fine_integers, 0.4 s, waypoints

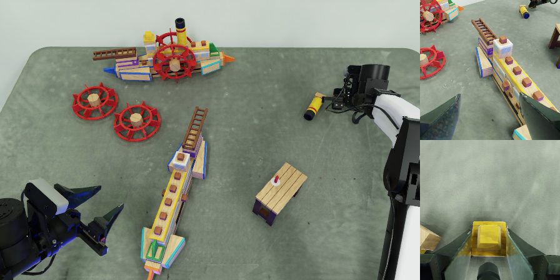R 624 -405 20, 68 -5 -73, -8 -100 0, 31. L 232 186 174, 72 -54 -44, -60 -80 0, 59. Camera -7 -8 715, 57 0 -82, 1 -100 0
62367,-40528,2004,29001,-1148,11353,3102,23154,18600,17432,22938,-7635,14230,5917

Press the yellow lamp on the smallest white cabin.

59900,-25612,8436,29953,4196,11692,0,23156,18602,17405,22942,-7652,14229,6022
